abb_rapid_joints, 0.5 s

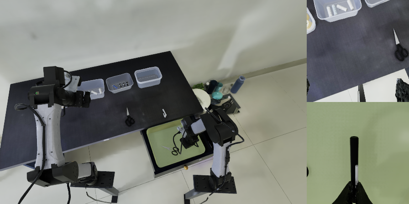R joints 23 119 43 -14 -1 -9, 244 -210 -118, 0 0 -100, 51 -86 0, 6. L joints 12 76 100 -83 6 11, 278 352 316, 51 0 -86, -2 -100 -1, 94. Camera -138 17 960, 55 0 -84, 3 -100 2
T_ROB_R: MoveAbsJ [22.6,118.8,42.8,-13.7,-0.8,-8.9], vmax, fine, tool0;
T_ROB_R: g_MoveTo 5.9;
T_ROB_L: MoveAbsJ [11.9,76.4,99.6,-82.9,6.1,11.0], vmax, fine, tool0;
T_ROB_L: g_MoveTo 93.9;

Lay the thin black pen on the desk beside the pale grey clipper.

T_ROB_R: MoveAbsJ [22.7,113.0,42.9,-20.2,-0.5,-9.0], vmax, fine, tool0;
T_ROB_R: g_MoveTo 0.6;
T_ROB_L: g_MoveTo 94.0;
